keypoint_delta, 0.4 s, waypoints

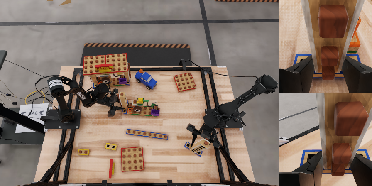R 285 934 114, -48 50 -72, -83 1 56, 31. L -118 1017 379, 87 50 -7, -8 0 -100, 31. Camera 1050, -1 91 42, 100 1 0

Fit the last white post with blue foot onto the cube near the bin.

R442526542416502563463502568 L500500500501500514499500486
